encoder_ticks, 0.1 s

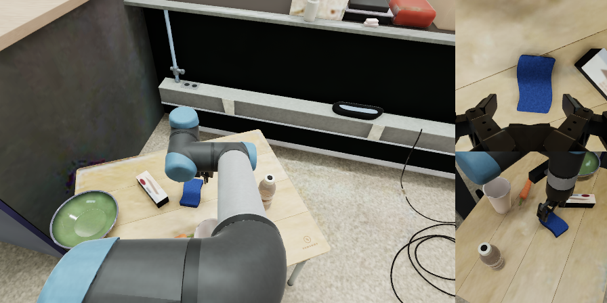R joints -181 -59 87 -118 -90 -175, 666 127 98, 0 0 -100, 10 100 0, 85. Camera 163 40 825, 66 -4 -75, -3 -100 3
-6,1382,3040,700,1021,56,85

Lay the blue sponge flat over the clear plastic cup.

-4,1396,3043,683,1022,54,85
